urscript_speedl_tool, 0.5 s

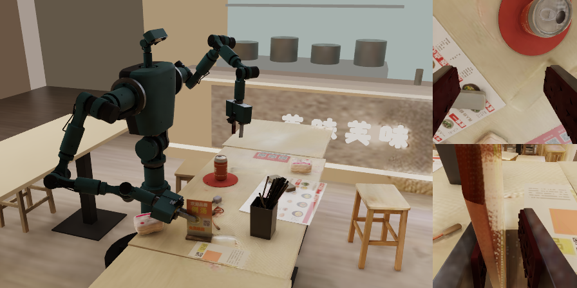R -86 781 1344, 93 31 -21, -23 1 -97, 14. L 97 608 1813, -3 100 -1, -53 -1 85, 50. Camera 868, 0 34 94, 100 0 0

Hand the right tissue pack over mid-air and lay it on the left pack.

speedl(in_tool([0.004, 0.002, -0.043, -0.01, 0.00, 0.00]), a=5) # right
rq_move(78) # right
speedl(in_tool([0.000, 0.000, 0.000, 0.00, 0.00, 0.00]), a=5) # left
rq_move(107) # left
